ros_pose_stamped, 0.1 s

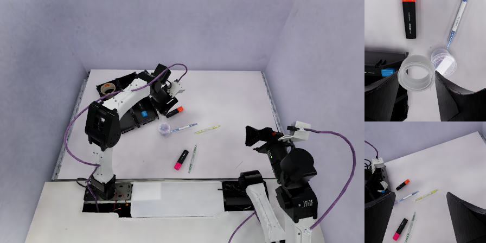R 136 -286 336, 100 4 -9, 1 -93 -38, 82. L 367 68 127, 19 -32 -93, -85 -52 0, 54. Camera -183 2 942, 51 -3 -86, -2 -100 2
right_pose: {position: {x: 0.1359, y: -0.2865, z: 0.3364}, orientation: {x: -0.727, y: 0.126, z: -0.659, w: 0.144}}
right_gripper: {position: 0.0822}
left_pose: {position: {x: 0.3675, y: 0.0677, z: 0.1272}, orientation: {x: 0.856, y: -0.481, z: 0.165, w: 0.092}}
left_gripper: {position: 0.0537}

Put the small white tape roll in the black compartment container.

right_pose: {position: {x: 0.1358, y: -0.2865, z: 0.3367}, orientation: {x: -0.727, y: 0.125, z: -0.660, w: 0.144}}
left_pose: {position: {x: 0.4058, y: 0.1424, z: 0.1390}, orientation: {x: 0.879, y: -0.440, z: 0.165, w: 0.084}}
left_gripper: {position: 0.0126}
